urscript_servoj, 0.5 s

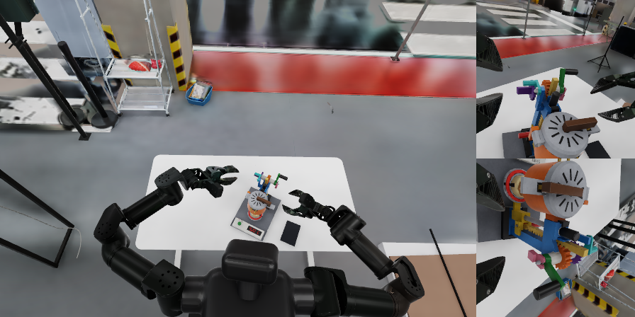R joints 3 -73 6 -129 -40 31 21, 461 -208 212, 57 57 -60, 81 -51 28, 62. L joints -75 60 -75 -111 7 0 -34, 531 40 320, 41 -75 -52, -55 26 -80, 31. Camera -109 45 1399, 56 -1 -83, 2 -100 2
servoj([0.0445, -1.2796, 0.0965, -2.2580, -0.6997, 0.5349, 0.3662]) # right
rq_move(91) # right
servoj([-1.3095, 1.0404, -1.3146, -1.9346, 0.1204, -0.0044, -0.5885]) # left
rq_move(174) # left

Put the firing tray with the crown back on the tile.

servoj([0.1477, -1.1469, 0.1728, -2.2452, -0.7082, 0.5104, 0.2684]) # right
servoj([-1.3103, 1.0405, -1.3146, -1.9370, 0.1215, -0.0057, -0.5906]) # left
rq_move(172) # left
